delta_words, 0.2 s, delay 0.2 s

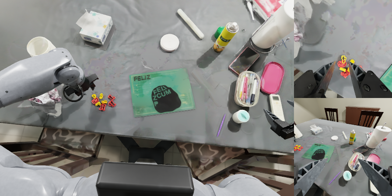R 407 523 125, -26 59 77, 95 0 32, 82. L -266 765 252, 0 100 -3, 84 1 55, 34. Camera 825, 0 96 28, 100 0 0

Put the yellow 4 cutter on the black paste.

L down 5 away 1 tipaway 0 close 10
